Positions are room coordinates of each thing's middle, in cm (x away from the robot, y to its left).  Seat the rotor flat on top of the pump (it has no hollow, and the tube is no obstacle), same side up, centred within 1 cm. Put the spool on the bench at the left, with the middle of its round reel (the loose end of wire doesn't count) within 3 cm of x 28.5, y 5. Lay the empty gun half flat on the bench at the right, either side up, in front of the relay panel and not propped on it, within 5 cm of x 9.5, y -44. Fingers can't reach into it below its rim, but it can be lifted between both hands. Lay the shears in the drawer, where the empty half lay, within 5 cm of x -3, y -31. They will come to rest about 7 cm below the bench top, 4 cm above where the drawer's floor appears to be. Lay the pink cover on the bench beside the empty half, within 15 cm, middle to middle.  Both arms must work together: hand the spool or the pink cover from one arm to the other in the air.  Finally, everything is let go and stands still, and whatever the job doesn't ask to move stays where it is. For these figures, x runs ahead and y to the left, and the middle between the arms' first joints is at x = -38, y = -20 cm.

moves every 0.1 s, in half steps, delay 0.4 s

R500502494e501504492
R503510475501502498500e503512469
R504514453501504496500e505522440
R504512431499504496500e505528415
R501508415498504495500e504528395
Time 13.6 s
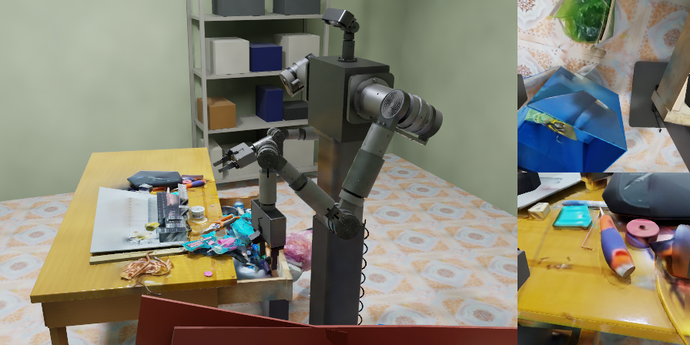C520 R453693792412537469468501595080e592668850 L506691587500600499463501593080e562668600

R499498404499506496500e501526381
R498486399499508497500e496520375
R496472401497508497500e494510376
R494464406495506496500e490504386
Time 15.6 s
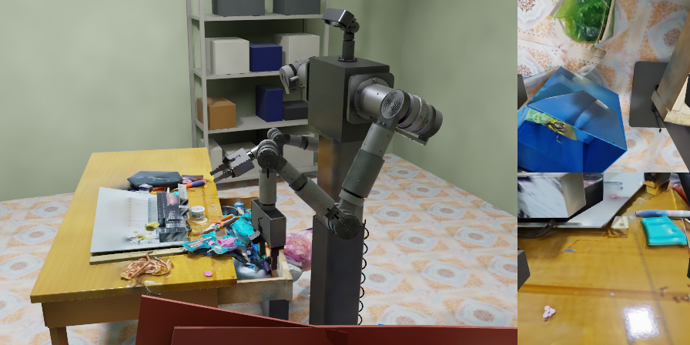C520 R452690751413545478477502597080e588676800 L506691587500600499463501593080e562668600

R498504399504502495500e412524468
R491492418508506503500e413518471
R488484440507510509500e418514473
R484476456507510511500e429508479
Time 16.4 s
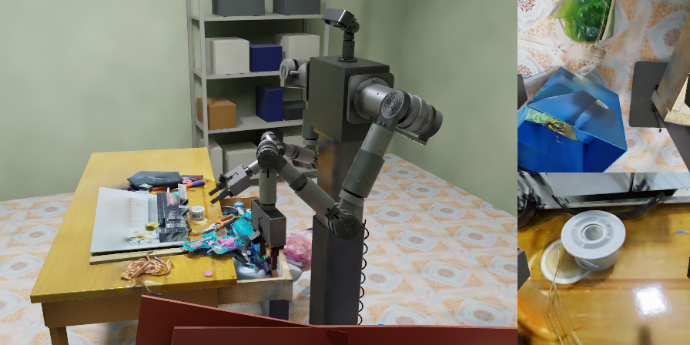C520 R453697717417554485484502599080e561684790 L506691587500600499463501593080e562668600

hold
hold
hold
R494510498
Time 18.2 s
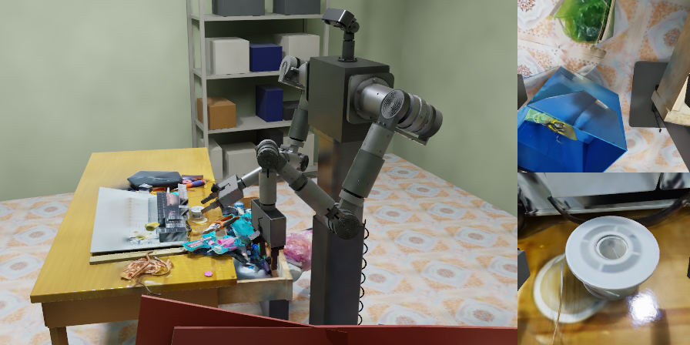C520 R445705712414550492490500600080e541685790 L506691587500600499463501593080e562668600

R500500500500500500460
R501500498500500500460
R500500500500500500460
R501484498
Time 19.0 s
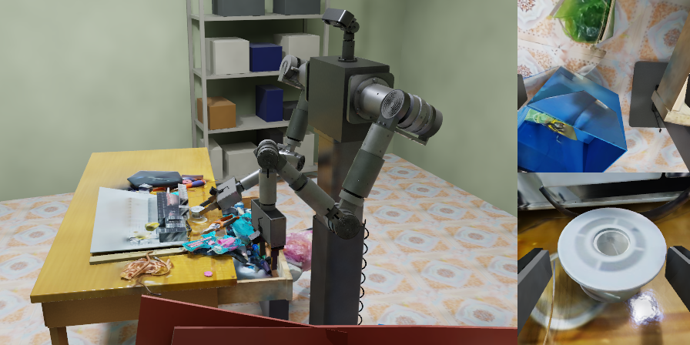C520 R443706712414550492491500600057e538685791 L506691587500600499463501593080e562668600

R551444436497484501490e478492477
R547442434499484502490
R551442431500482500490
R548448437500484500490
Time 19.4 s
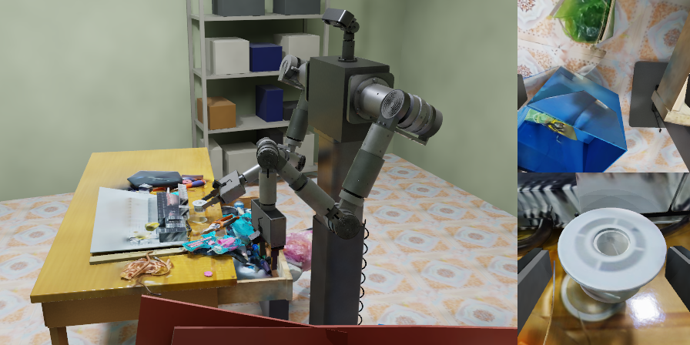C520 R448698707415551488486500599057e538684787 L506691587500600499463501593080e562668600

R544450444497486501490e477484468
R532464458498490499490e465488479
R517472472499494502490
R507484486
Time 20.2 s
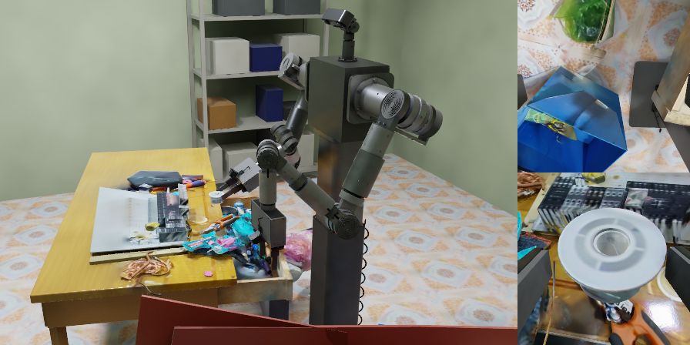C520 R465680686418550472468500595057e533680777 L506691587500600499463501593080e562668600

L453494542503506503500e474486508
L409484586506512506500e448470515
L380472631511516506500e423450523
L372458666511518506500e406432530
L376450695509520503500e399416538
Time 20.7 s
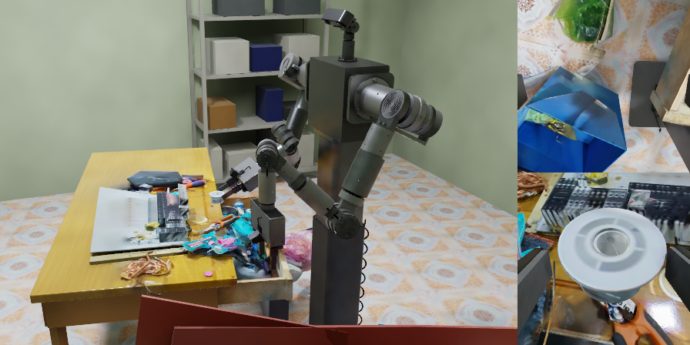C520 R465680686418550472467500595057e533680777 L504691588500600500464500593080e560667601

L394444710506516500500e396400545
L418442709503510499500e400386553
L443448692497506497500e412380560
L467458667491500495500e426378563
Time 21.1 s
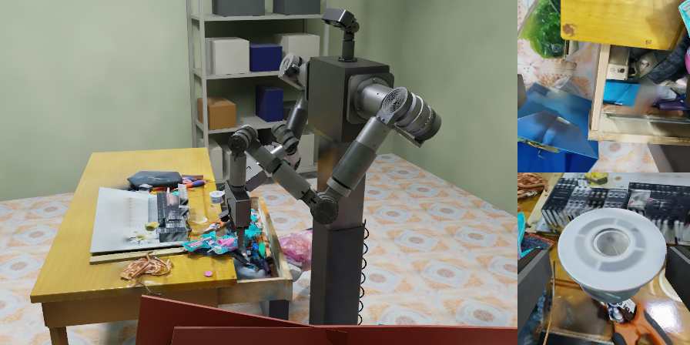C520 R465680686418550472467500595057e533680777 L479686619497600508474492596080e545656606

L476464636489492496500e441380564
L483472600485486499500e457392559
L487478570487484502500e471410551
L488484545489488502500e482434538
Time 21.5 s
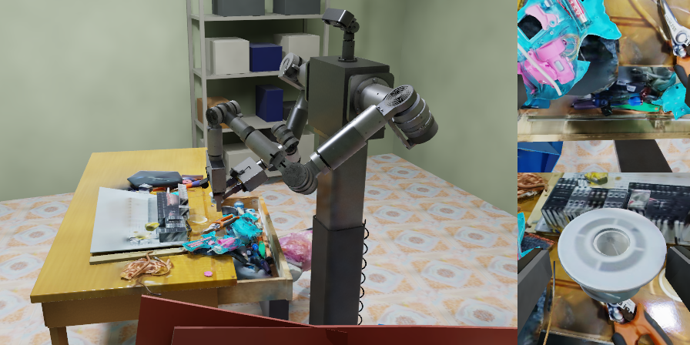C520 R465680686418550472467500595057e533680777 L464676662500600510478490597080e526633616

L492488523493494502500e491460524
L497492509e497484509
hold
hold
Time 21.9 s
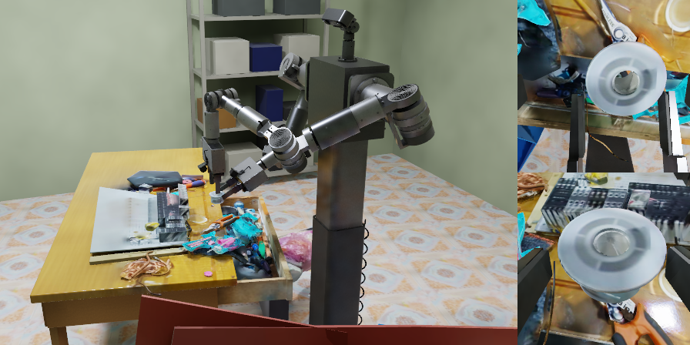C520 R465680685418550472467500595057e533680777 L461672682501600502468498595080e517614627

hold
hold
L500528500e504522501
L502578501e511560504
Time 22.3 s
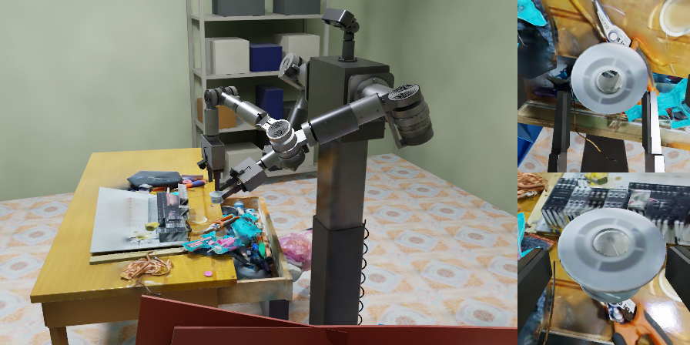C520 R465680685418550472467500595057e533680777 L460671684500600500466500594080e516610630

L510590502e516568504
L512550502e508536501
L506514502
hold
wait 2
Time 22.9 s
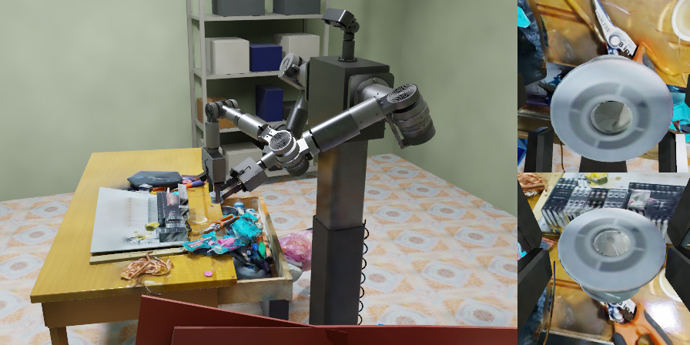C520 R465680685418550472467500595057e533680777 L461683684500600500465500594080e518618631

L501500498500500500460
L500500500500500500460
L500500500500500500460
L500500500500500500460
L500500500500500500460
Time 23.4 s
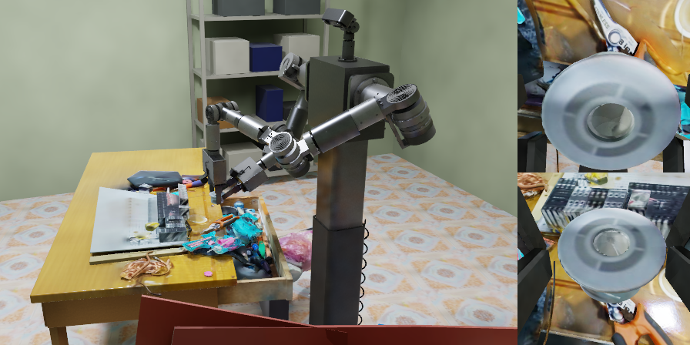C520 R465680685418550472467500595057e533680777 L461684684500600500466500594070e518619631

L501500498500500500460
hold
hold
hold
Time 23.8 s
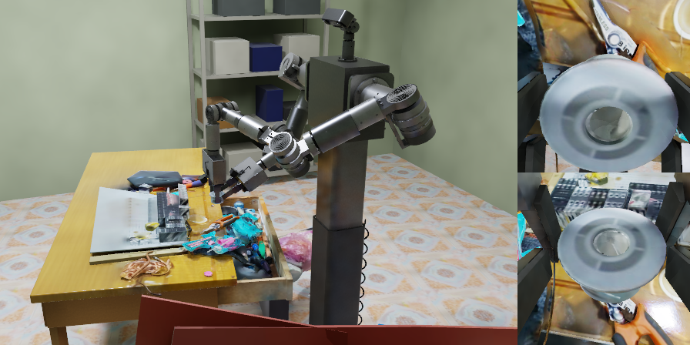C520 R465680685418550472467500595057e533680777 L461684684500600500466500594057e518619631

hold
R500500500500500500524
R500500500500500500524
R500500500500500500517
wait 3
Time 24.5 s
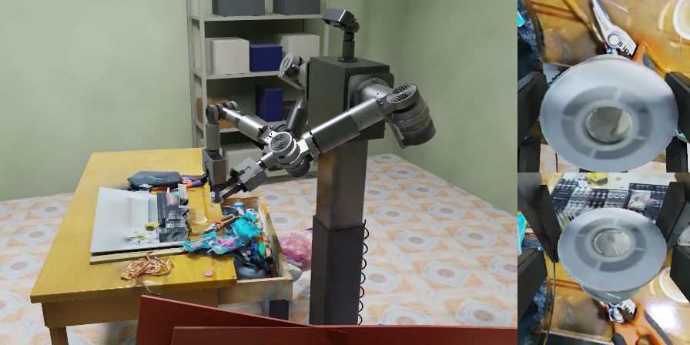C520 R465680685418550472467500595071e533680777 L460684684500600500466500594057e518619631

R511488506
R524476511
R530460524
R531446537e478498503
R520456533500500500460e464498504
R507462522499498502460
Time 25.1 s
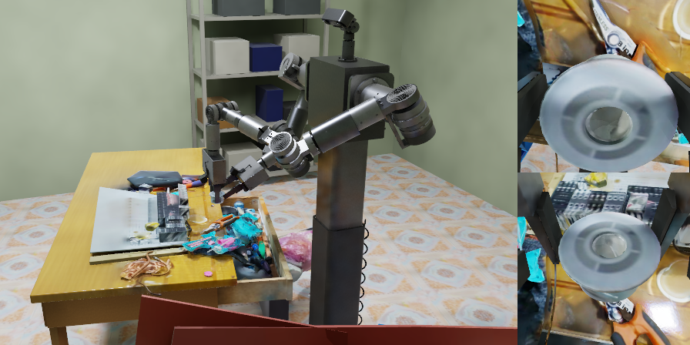C520 R466678686418550472468500595080e533680776 L460684684500600500466500594057e518619631

R504482512499498502465
R501496503499500502484
hold
hold
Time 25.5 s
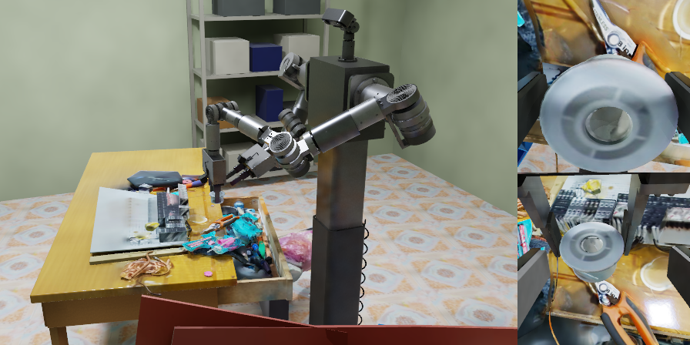C520 R472669692419550471467500594049e531679776 L460684684500600500466500594057e518619631

hold
L498500499e500500500
L494500498500502500490e500500500
L491498495502506501490e501502498
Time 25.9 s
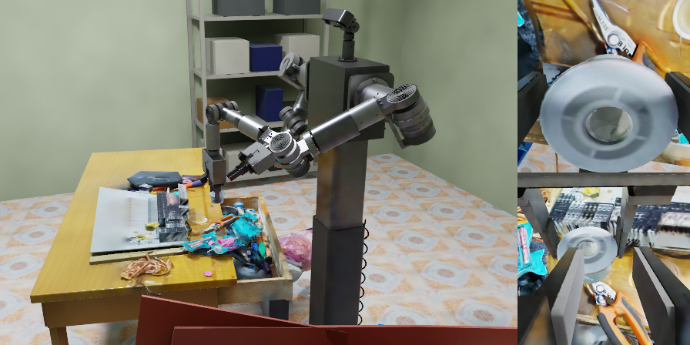C520 R472667693418550471467500594024e530680777 L460684684500600500466500594057e518619631

L488496491501508503490e501502496
L483496488501510503490e501502496
L480496484501514503490e501504496
L477496481501514503490e501504496
L475496476501516504490e502504494
L473496473502520505490e503506492
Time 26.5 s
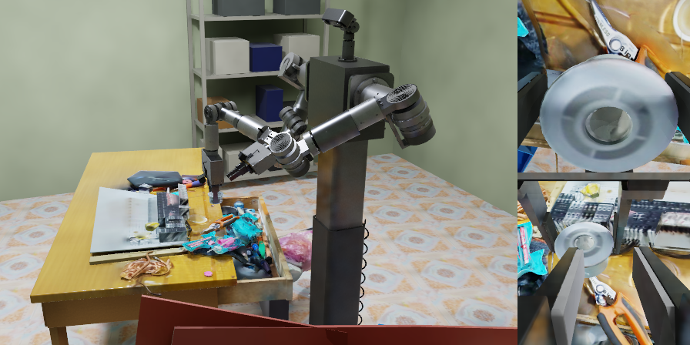C520 R472667693418550471467500594024e530680777 L459683683499600501471499596057e518619631

L473498469503522503490e503506492
L472498464501522504490e502504494
L471498462499522504490e502506494
L472500460499524504490e501504496
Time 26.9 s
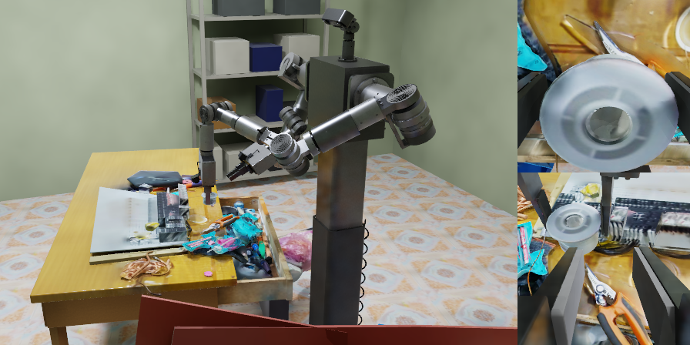C520 R472667693418550471467500594024e530680777 L453682678496600501484498599057e518620630

L473502458499526504490e503506492
L475504453499528504490e503508492
L475504451499528504490e505510493
L478506449499528504490e505508493
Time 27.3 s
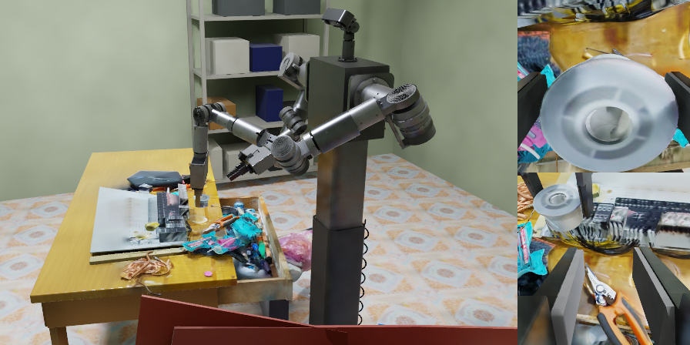C520 R472667693418550471467500594024e530680777 L447682670493600502503498600057e519621629

L480510448497530501490e505508493
L484514445496530501490e504506495
L487514447497530501490e505510493
L490514445497532501490e505510493
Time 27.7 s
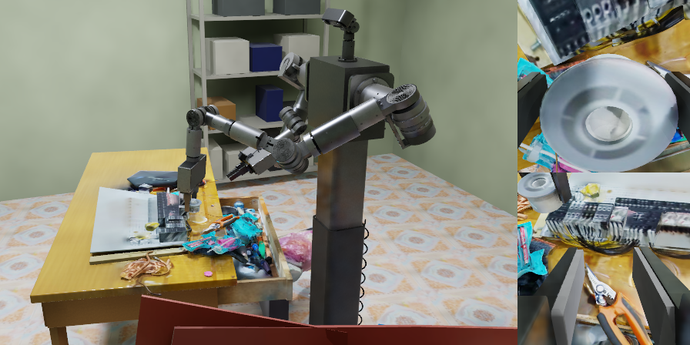C520 R472667693418550471467500594024e530680777 L441682661490599503526500596057e519622627

L494518447496530499490e504508495
L498520446496530499490e504508495
L500520447496532499490e505510493
L503524450496532499490e504508495
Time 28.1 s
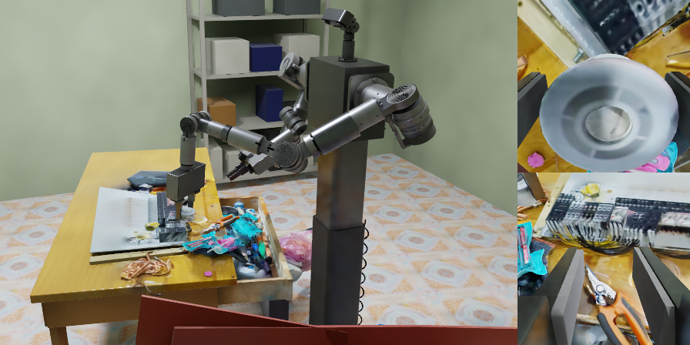C520 R472667693418550471467500594024e530680777 L438684649490599503550503587057e520624626

L507526451497530497490e504508495
L508526454497528497490e503506497
L509524457497528497490e503506497
L512526462498530495490e503504497
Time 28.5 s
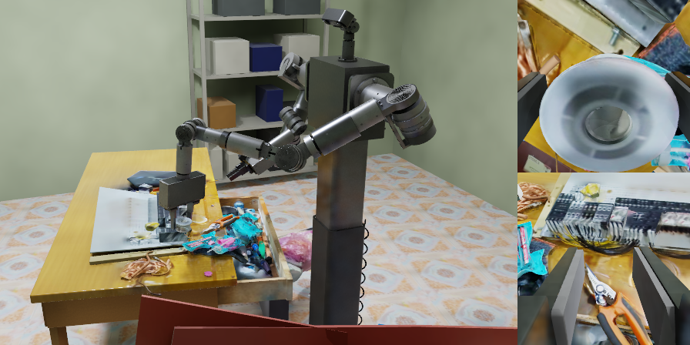C520 R472667693418550471467500594024e530680777 L437688637491600502570505571057e521626625

L512524462498528495490e503504497
L513522464498524495490e503508497
L513522471499524497490e505510498
L514522473499524497490e505510498
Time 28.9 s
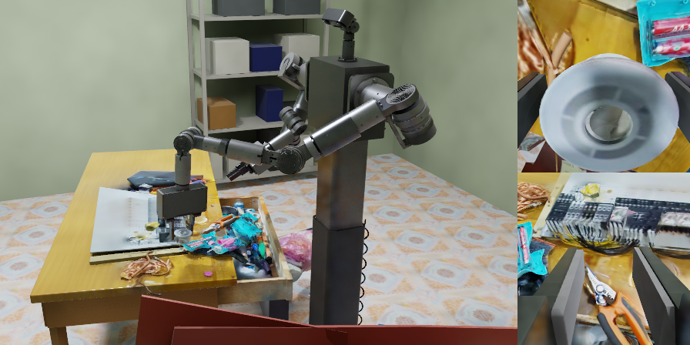C520 R472667693418550471467500594024e530680777 L439694628494600501585505552057e522628624

L513520475499520496490e503504497
L514518479499518496490e501502498
L513518481499516496490e503506499
L509514486501512498490e503504499
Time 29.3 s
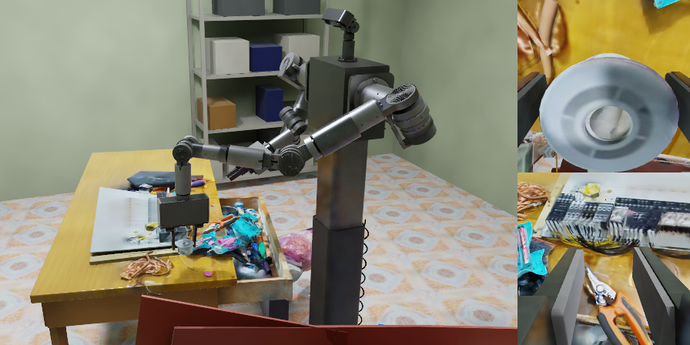C520 R472667693418550471467500594024e530680777 L441698620496600500594503533057e523629624

L509510488501510498490e503506499
L506508494501508498490e501502498
L503504497e500502500
Le500500500
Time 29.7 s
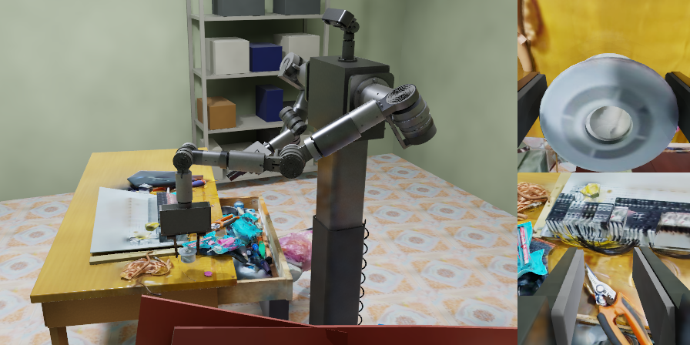C520 R472667693418550471467500594024e530680777 L444703616500600500598500520057e523630623

hold
hold
hold
hold
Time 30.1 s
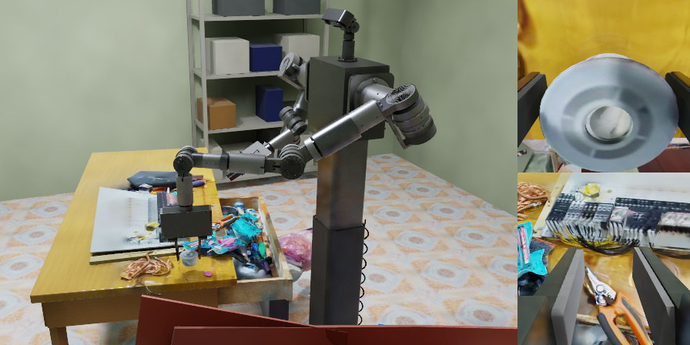C520 R472667693418550471467500594024e530680777 L445704615501600500599499515057e524630623

L500502500
L501504498
L501506498
L500504500
L502504501e502504482
L502506501e504504478
L502506490
L502504494
L501504498
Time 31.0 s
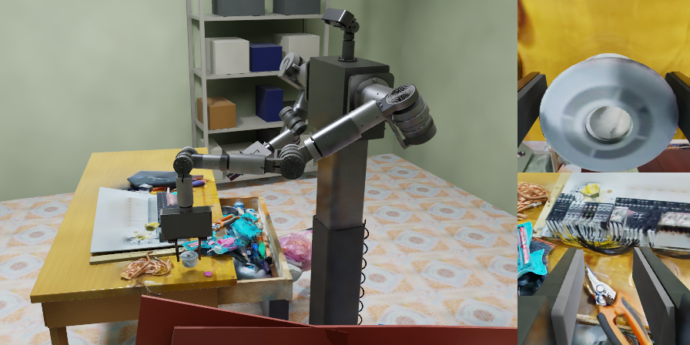C520 R472667693418550471467500594024e530680777 L445705615501600501599499515057e524631623

L500506500
L500504500
L501504498e502500482
L501504498e502500477
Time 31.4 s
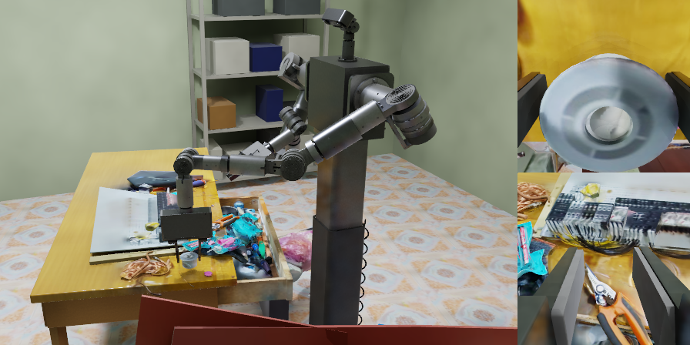C520 R472667693418550471467500594024e530680777 L445706614500600500599500515057e524631620

L503506492
L501504496
L500506500
L500506500
